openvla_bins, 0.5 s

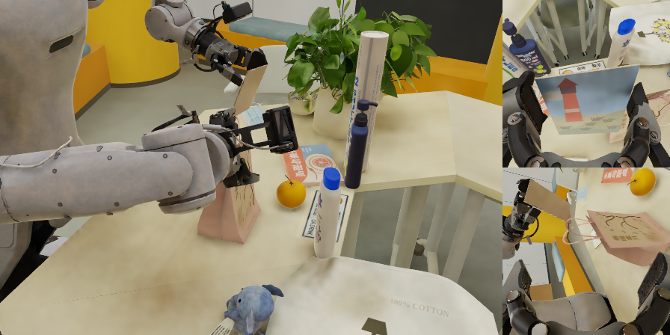R -20 -40 769, 28 -17 94, 23 97 11, 121. L 4 -211 984, 80 56 -19, -50 47 -73, 93. Camera 656, 0 -86 -51

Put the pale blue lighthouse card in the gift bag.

128 128 128 128 128 128 255 118 134 87 105 133 84 110
